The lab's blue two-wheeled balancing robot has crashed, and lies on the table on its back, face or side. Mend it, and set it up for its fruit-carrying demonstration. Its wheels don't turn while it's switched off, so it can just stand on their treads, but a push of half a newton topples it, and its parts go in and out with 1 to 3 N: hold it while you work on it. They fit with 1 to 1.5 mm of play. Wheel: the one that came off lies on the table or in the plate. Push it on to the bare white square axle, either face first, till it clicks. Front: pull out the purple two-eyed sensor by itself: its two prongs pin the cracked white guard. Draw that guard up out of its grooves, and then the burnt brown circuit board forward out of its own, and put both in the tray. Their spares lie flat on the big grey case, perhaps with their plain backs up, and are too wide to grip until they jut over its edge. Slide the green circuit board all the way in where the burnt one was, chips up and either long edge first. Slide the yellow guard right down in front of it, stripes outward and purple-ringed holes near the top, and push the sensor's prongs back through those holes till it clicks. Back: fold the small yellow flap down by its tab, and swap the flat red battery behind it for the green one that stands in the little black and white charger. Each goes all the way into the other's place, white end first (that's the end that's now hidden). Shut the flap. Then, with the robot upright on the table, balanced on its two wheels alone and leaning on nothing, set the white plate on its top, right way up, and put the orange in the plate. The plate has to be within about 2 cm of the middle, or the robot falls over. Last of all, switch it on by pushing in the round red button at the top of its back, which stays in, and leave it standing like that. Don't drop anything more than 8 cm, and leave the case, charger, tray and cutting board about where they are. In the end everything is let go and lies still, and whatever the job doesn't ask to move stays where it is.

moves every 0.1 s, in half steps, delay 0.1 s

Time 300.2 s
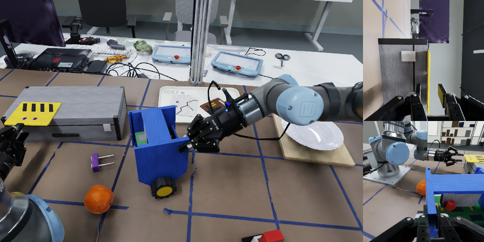C541 R504616357415546474472501596014 L381631388499500600499400500035

L500498522
L498498520
L498498520
L497498518
L497498518
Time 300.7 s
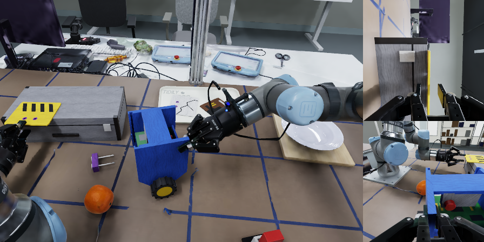C541 R504616357415546474472501596014 L381631391499501600500400501034

L499500516
L497500515
L498500513
L498500510
L499498509
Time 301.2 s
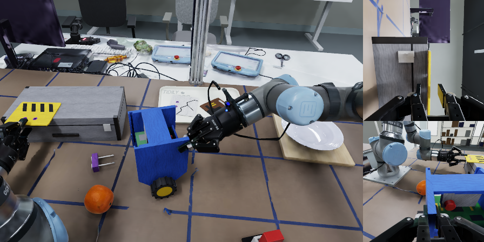C541 R504616357415546474472501596014 L381631393499501600500400501034

L499498509
L499498509
L499500509
L499500509
L498500510
